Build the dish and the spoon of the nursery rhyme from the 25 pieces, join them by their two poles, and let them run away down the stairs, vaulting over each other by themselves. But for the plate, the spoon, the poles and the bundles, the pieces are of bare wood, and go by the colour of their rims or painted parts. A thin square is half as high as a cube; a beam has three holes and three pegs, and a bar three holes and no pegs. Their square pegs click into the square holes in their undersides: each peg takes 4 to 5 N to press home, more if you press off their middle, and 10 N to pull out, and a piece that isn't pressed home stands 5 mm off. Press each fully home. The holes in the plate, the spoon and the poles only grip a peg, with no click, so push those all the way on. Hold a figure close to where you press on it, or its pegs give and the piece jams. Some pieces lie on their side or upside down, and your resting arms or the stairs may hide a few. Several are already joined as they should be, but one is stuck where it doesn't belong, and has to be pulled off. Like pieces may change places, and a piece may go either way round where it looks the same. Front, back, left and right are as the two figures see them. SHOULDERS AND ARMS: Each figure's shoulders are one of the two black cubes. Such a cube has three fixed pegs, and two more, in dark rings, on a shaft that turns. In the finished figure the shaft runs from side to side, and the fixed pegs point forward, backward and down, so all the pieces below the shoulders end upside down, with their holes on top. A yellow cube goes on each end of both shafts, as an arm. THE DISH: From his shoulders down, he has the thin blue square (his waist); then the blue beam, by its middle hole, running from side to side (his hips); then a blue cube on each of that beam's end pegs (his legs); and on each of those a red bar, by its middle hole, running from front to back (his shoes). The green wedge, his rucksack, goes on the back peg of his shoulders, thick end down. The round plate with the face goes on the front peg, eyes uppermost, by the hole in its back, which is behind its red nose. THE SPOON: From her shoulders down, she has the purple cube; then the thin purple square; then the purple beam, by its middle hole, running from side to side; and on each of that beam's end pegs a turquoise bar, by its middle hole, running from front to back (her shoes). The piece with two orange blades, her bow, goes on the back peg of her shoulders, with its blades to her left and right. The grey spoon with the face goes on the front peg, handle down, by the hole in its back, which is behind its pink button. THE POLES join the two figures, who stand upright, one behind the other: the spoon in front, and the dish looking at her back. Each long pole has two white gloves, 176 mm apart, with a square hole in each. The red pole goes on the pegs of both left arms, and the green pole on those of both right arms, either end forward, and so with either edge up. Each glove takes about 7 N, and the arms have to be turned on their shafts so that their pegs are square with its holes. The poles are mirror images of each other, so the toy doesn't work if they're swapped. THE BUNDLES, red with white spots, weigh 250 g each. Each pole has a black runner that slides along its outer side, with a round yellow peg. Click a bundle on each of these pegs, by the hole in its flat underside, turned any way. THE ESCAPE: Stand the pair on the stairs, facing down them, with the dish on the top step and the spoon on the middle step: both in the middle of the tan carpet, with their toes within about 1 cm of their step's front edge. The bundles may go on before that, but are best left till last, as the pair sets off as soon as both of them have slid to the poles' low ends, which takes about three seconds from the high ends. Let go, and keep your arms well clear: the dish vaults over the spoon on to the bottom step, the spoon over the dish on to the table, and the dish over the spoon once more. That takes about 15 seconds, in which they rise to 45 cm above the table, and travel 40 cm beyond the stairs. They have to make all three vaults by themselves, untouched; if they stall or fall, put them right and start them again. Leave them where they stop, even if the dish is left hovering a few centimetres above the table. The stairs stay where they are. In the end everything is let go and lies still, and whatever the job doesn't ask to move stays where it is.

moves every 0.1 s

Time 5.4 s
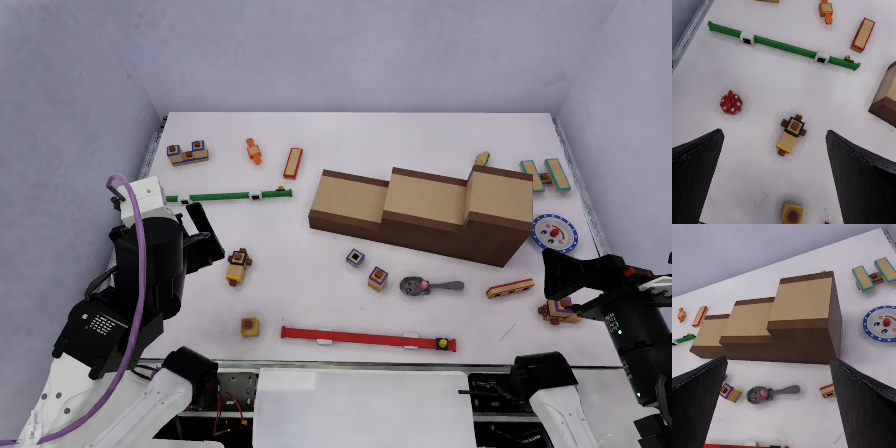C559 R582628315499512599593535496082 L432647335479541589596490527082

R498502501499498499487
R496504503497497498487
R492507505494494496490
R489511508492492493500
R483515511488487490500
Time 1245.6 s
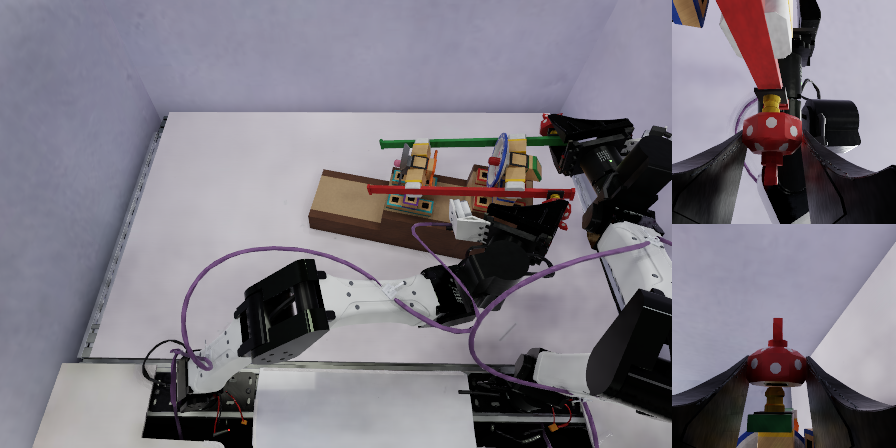C559 R598639387493509599523597493042 L587637340555495583482402507042

R498498491 L504504508
R498498491 L504504508
R498499492 L504503507
R498501493 L504503505
R499503493 L505502504
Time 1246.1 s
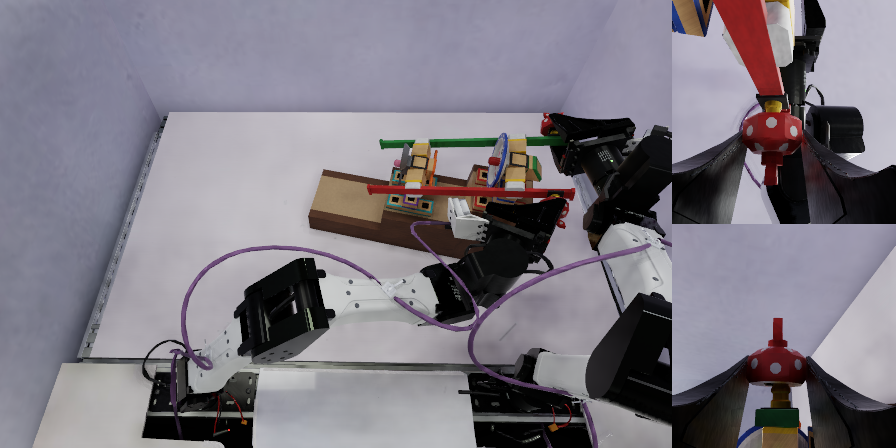C559 R598637387493508599523597494042 L586638341555496584482402507042

R499503493 L505502504
R499503493 L505502504
R499502493 L505502504
R499503493 L505502504
R499503494 L505502504
R499503494 L504503503
R498504495 L503505503
R498504495 L502506503
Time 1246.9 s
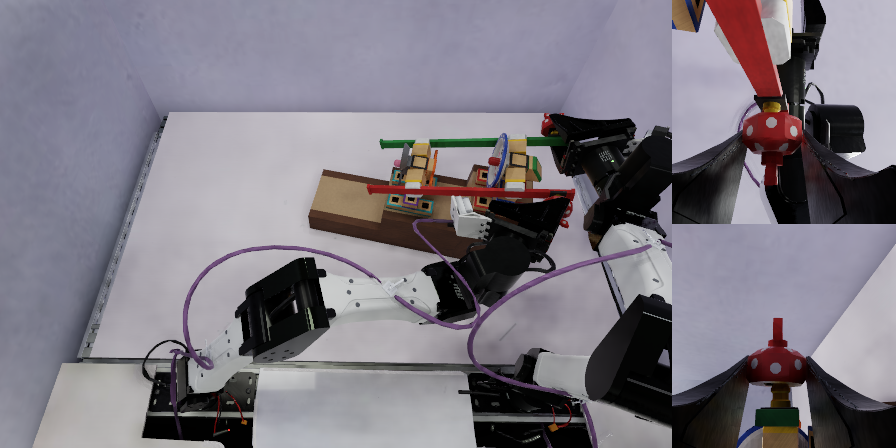C559 R598637386493508599523597494042 L587637341556496583482402507042

R498503495 L501504504
R498503495 L501504503
R498503495 L500504503
R498502495 L500505504
R499500497 L500505504
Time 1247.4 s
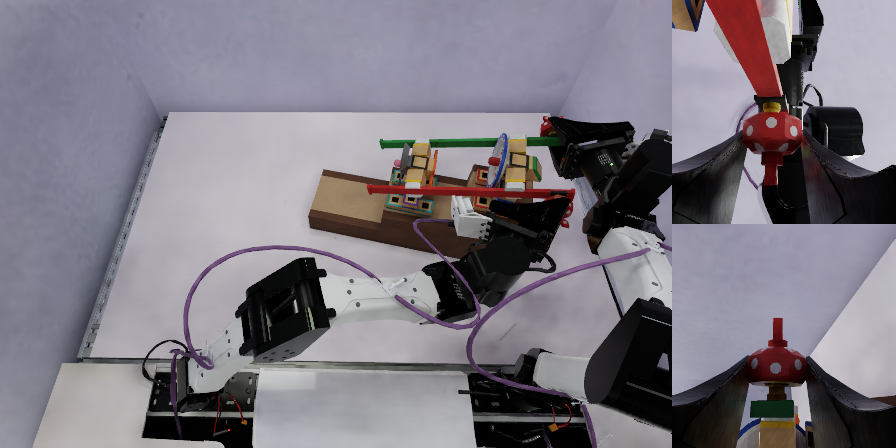C559 R598638385493509599523597493042 L588637341556496582482402507042

L500505504
L500505503
L500505503
R499499497 L500503505
R499500494 L501501506
R496500492 L498501514500497499490
R494501490500498500490 L495503522500495500490
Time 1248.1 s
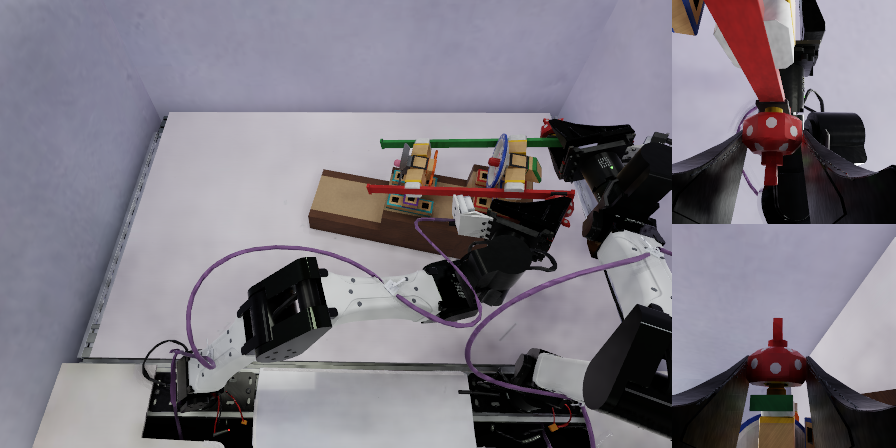C559 R598638384494508599523597493042 L588637341557496582482402507042

R491501492499496500490 L489504529500492500490
R488502492499494501490 L483505535499489500490
R486503493498492501490 L478507541499486501490
R485504493498492501490 L476507540499485501490
R485504494498491501490 L478507535499487501490
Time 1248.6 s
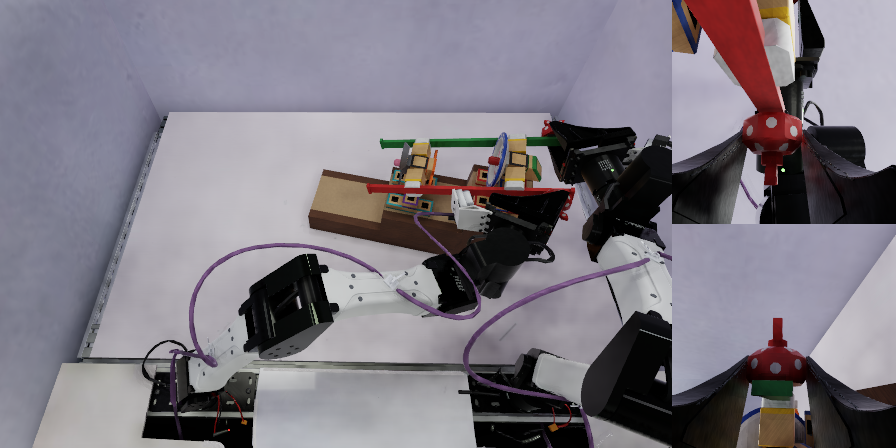C559 R598638382494508600523597493042 L588637344556495583482402507042

R485503494498491501490 L478507534499487501490
R486503494498492501490 L479507534499487501490
R485503494498491501490 L479507534499487501490
R488503495499493501490 L484506526499489500490
R491502496499495501490 L487505520499492500490
R492502497499495500490 L490504515499493500490
R492502497499495500490 L490504515499493500490
R494501498499496500490 L492503512499494500490
R494501499499497500490 L494503509499495500490
R495501499 L496503506500496500490
R496501500 L497502504500497500490
R498500500500498500490 L498502502500498499490
R498500500 L500501499
R499500501500499500490 L501501497500499499490
L500501498
hold
hold
L500501498
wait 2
R499501501499499500537
R499503501499499500537
R499505501498499501535
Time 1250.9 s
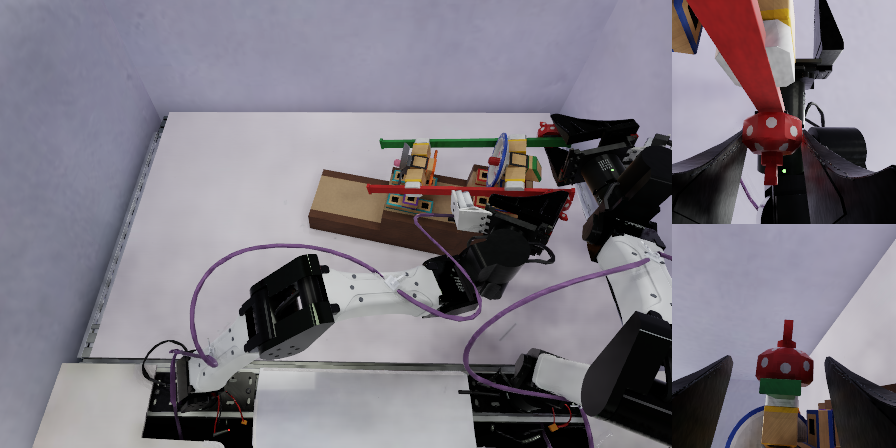C559 R597637382493507600523597495075 L588638344555495583482402507042

R501509501496500501505
R502513501495501501500
R502515501494501501500
R502515501494501501500
R502515501494501501500
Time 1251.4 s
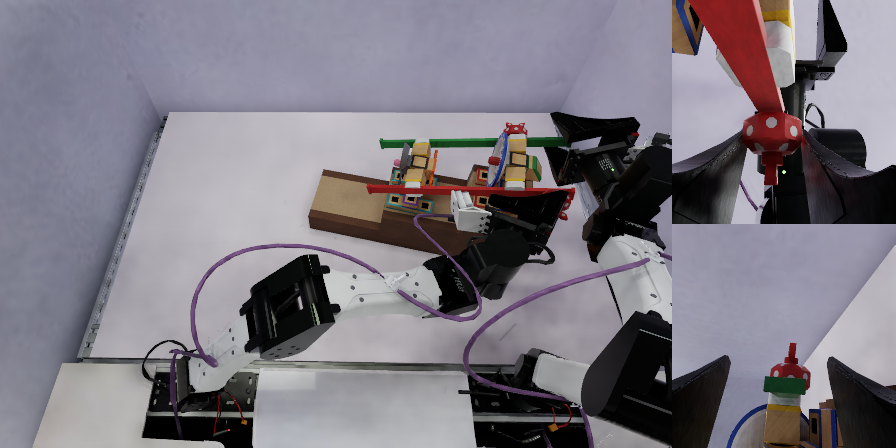C559 R597637382492506600523597496078 L588638344555495583481402506042

R504515498494501501500
R505514495494501501500
R508512489494502501500
R510511482494502501500
R514510471494503501500
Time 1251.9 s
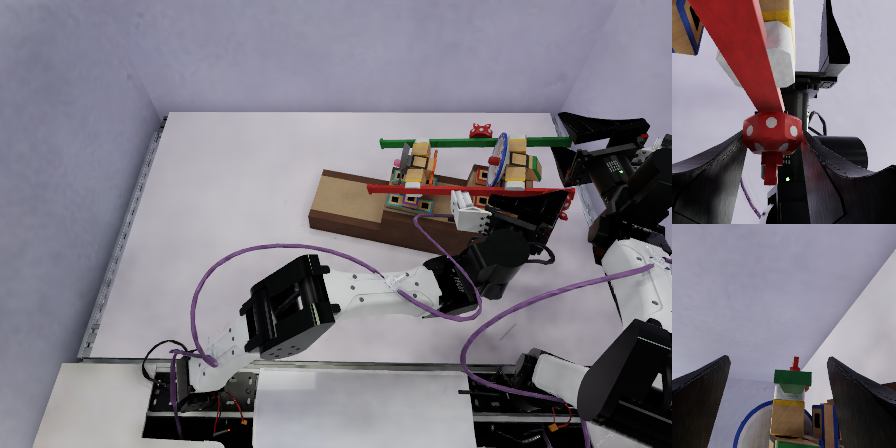C559 R599634379494504600524597497078 L588638344555495583481402506042

R517512463493505500500
R515517467491504501500
R515519466490508499500
R516521466490512499500
R515525470489513499500
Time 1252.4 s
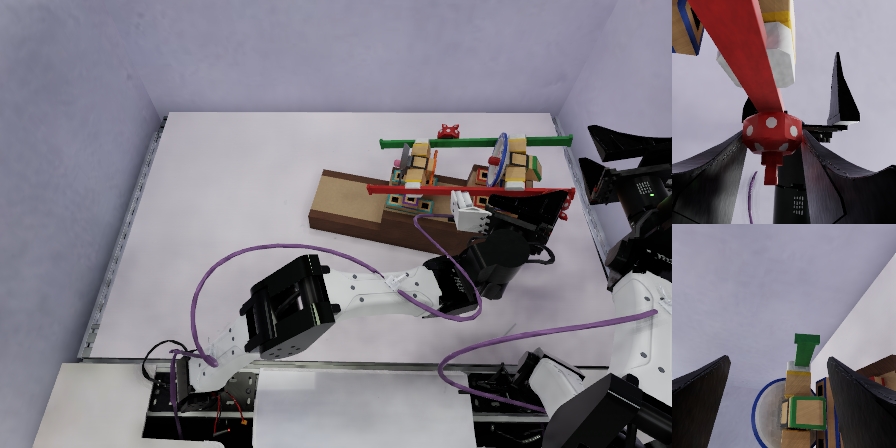C559 R605628365504501600528596498078 L588638344555495583481402506042

R518526468489517498500
R522528469488521498500
R528536466486525499500
R530539463485528499500
R531545463484529501500
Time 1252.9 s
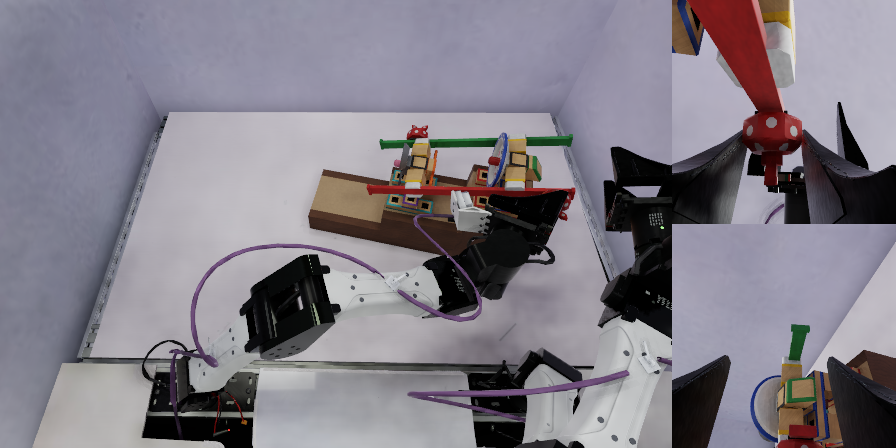C559 R609625350526499597535593492078 L588638344555495583481402506042

R532551464482529502500
R533558465481529504500
R535565466478530506500
R534569466477529507500
R532569466477528507500
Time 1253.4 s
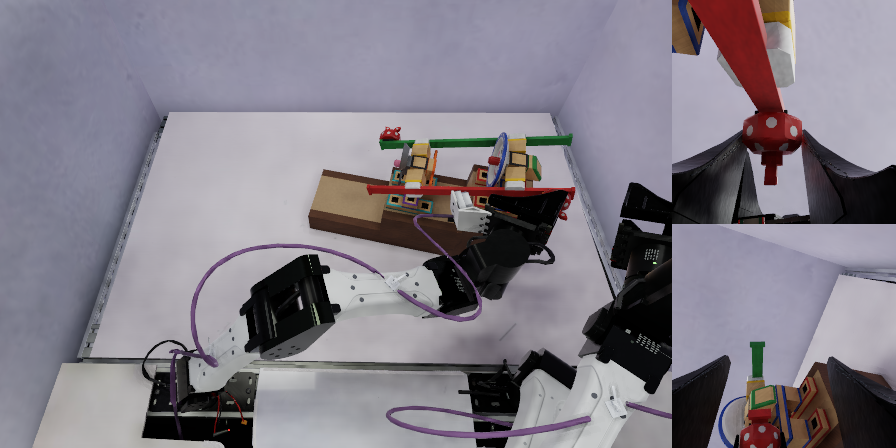C559 R616634337554506584530592474078 L588638345555495584481402506042

R526559475480522507500
R527560474479522506500
R528559473479522505500
R523552476481518504500
R525553474480520504500
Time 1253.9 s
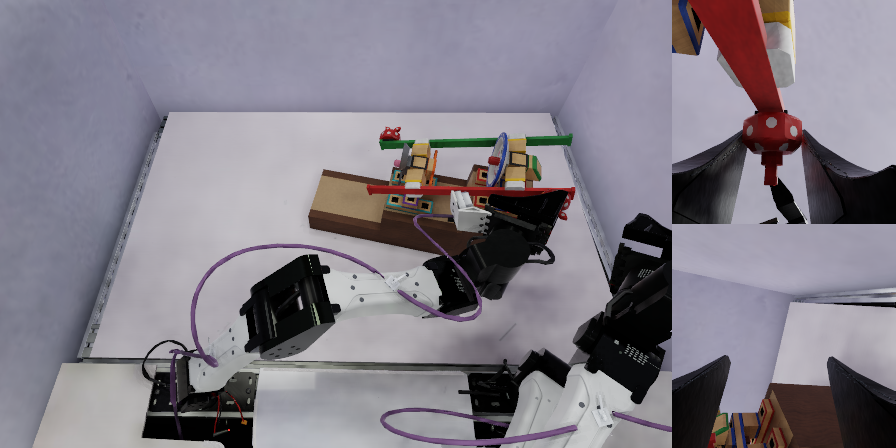C559 R623645329570517569520588458078 L588638345555495584481402506042

R526552472480521503500
R523548476482518503500
R522547475481518502500
R521542475482517502500
R521541475482517501500
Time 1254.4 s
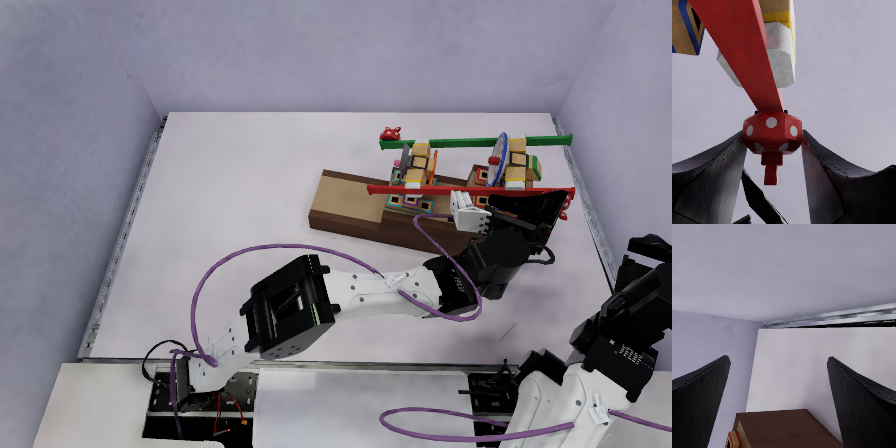C559 R629652323581523553512583446078 L588638345555495584481402506042

R517539478484514502500
R515536480485513502500
R513532482486511502500
R512529483487510502500
R511528484487509502500
